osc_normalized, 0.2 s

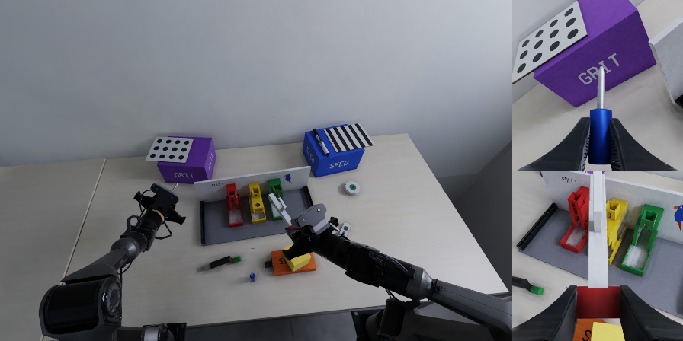R 222 -83 231, 65 44 -62, 51 -86 -7, 31. L 399 305 151, 87 -6 -49, -34 -79 -50, 16. Camera -77 17 874, 62 -1 -79, -6 -100 -3

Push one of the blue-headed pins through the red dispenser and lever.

[0.014, 0.268, -0.207, -0.056, 0.057, 0.009, 0.89, -0.021, -0.160, -0.004, 0.165, -0.060, -0.333, 1.00]
